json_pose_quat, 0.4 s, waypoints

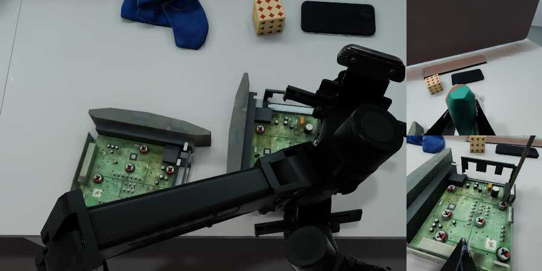R 235 -142 56, 89 13 -44, 14 -99 -1, 0. L 341 -205 259, 90 -34 -28, -35 -93 -2, 20. Camera 11 -2 847, 38 2 -93, 0 -100 -2
{"right": {"position": [0.235, -0.142, 0.056], "rotation": [0.040, -0.847, -0.056, -0.528], "gripper": 0.000}, "left": {"position": [0.341, -0.205, 0.259], "rotation": [0.101, 0.787, -0.149, 0.590], "gripper": 0.020}}

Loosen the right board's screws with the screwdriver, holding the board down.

{"right": {"position": [0.230, -0.144, 0.046], "rotation": [0.036, -0.854, -0.071, -0.513]}, "left": {"position": [0.337, -0.201, 0.256], "rotation": [0.015, 0.806, -0.040, 0.590], "gripper": 0.000}}
